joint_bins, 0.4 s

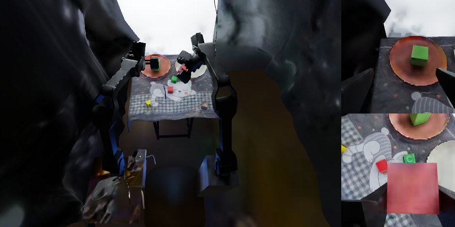R joints 13 126 120 -63 -20 -43, 480 -79 143, 25 41 -87, 86 -50 1, 44. L joints -15 111 92 -22 -14 -10, 533 149 169, 76 4 -65, 4 -100 -2, 85. Camera -190 -25 913, 48 2 -88, 0 -100 -2

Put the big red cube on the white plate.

124 166 152 167 159 196 0 128 128 128 128 128 128 253
